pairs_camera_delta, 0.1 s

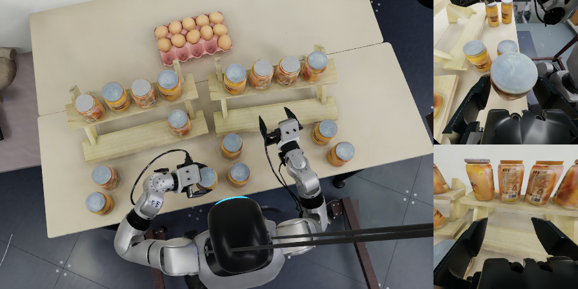R 164 -85 1175, -34 -84 41, 94 -34 9, 74. L -30 98 1166, 82 -3 57, 20 95 -23, 64. Camera 1270, 0 -24 -97

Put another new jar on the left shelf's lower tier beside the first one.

R: position x=+0 y=+0 z=+0 grip=-1 | L: position x=-1 y=+2 z=-4 rotation rx=-1.0 ry=+1.0 rz=+0.1 grip=-41
